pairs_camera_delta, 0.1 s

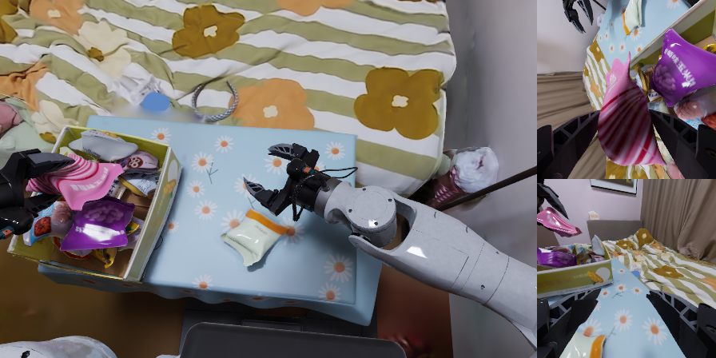R -14 -23 761, -76 -37 53, 58 -77 28, 78. L -372 -4 674, 43 -25 87, -49 74 46, 66. Camera 881, 0 -35 -94

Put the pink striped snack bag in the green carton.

R: position x=+0 y=+0 z=+0 grip=+1 | L: position x=+6 y=+30 z=+49 rotation rx=-2.1 ry=+2.4 rz=+4.1 grip=-4
